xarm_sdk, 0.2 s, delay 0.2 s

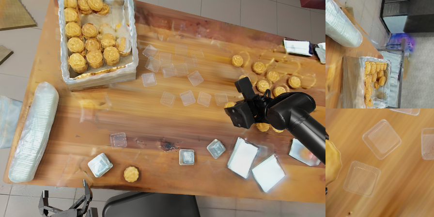R 480 -487 106, 24 -4 -97, 13 -99 7, 56. L 463 227 232, 96 -15 -25, -15 -99 2, 105. Camera 481 37 948, 12 -25 -96, -37 -91 19
right.set_servo_cartesian([480.4, -487.1, 106.4, 175.7, -13.3, 8.7])
right.set_gripper_position(455)
left.set_servo_cartesian([462.6, 226.7, 231.7, 175.9, -75.5, -4.5])
left.set_gripper_position(850)

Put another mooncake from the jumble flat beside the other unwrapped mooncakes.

right.set_servo_cartesian([400.2, -582.2, 67.2, 180.2, -11.8, -9.9])
right.set_gripper_position(423)
